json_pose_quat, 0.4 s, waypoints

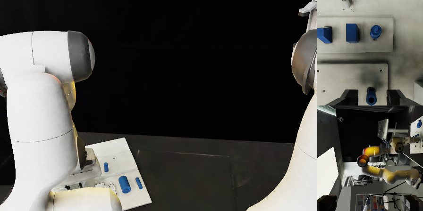R 401 -310 615, -40 91 -10, 4 -10 -99, 78. L 360 358 43, -2 -2 -100, 37 -93 1, 33. Camera -387 31 880, 84 3 -54, 4 -100 0
{"right": {"position": [0.401, -0.310, 0.615], "rotation": [0.654, -0.727, -0.153, 0.139], "gripper": 0.078}, "left": {"position": [0.360, 0.358, 0.043], "rotation": [0.006, 0.982, 0.187, -0.012], "gripper": 0.033}}

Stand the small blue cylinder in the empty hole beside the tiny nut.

{"left": {"position": [0.429, 0.299, 0.109], "rotation": [0.001, 0.982, 0.190, -0.002], "gripper": 0.035}}
